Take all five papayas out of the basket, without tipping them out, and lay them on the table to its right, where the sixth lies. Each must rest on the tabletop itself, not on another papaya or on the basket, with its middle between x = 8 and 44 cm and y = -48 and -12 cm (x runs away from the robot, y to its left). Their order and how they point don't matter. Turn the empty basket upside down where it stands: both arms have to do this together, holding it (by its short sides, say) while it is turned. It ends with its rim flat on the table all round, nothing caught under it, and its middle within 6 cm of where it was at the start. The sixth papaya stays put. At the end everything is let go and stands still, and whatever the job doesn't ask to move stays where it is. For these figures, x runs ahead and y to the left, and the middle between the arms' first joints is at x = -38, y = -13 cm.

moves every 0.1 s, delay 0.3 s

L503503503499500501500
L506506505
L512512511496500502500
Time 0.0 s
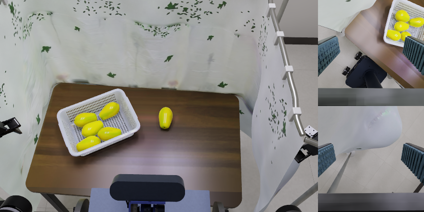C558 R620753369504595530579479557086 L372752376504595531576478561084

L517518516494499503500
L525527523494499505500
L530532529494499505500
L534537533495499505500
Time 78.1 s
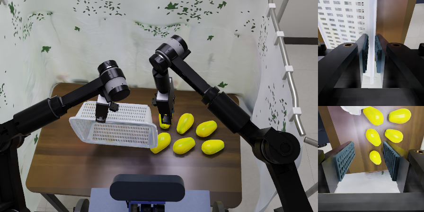C558 R507766406509599509514489598041 L445769406479597509491507401009

R471494498501501508500
R483497498500500505500
R492499499
hold
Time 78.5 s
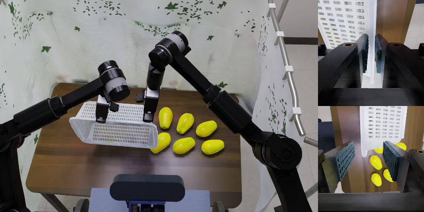C558 R489757403489599510509491599041 L445770406479597509491507401009

hold
hold
R500506499
R500512498500500499500
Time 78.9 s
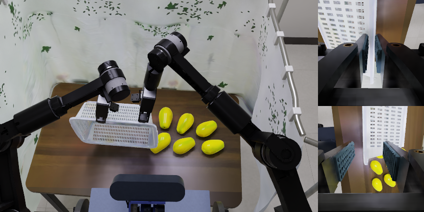C558 R484757403485598511509491599041 L445770406479597509491507401009

R500518497500500498500
R499522497500500498500
R499519498
R499516500
R499513501
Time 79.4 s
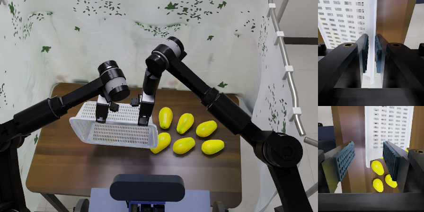C558 R484762401486598511509491599041 L445770406479597509491507401009

R498512501
R499507501500500499491
R500502500500500499491
R500500500500500500483
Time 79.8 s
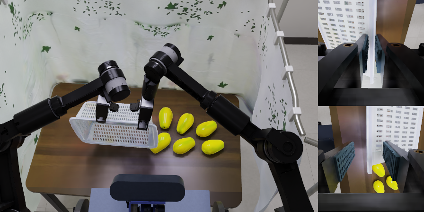C558 R483768401487599510509491599041 L445770406479597509491507401009

R500500500500500500483
R500500500500500500483
R500500500500500500489
R500500500500500500490
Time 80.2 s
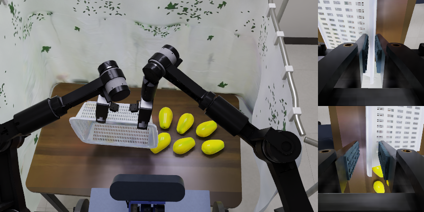C558 R483770401488599510509491599028 L445770406479597509491507401009

R500500500500500500491
R500500500500500500492
R500500500500500500495
R500500500500500500495
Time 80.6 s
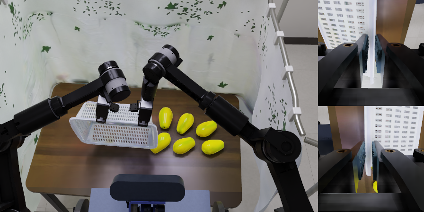C558 R483770402488599511509490599009 L445770405479597509491507401009

R500500500500500500495
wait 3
R499503503 L499502502501500500492
R498506506502499500492 L498505504502499500492
R495512514505498500492 L495513510505498500492
R493517521507497500492 L492519516508497500492
R489524527511496500492 L488525522511496500492
R485529533515496500492 L484530526514496500492
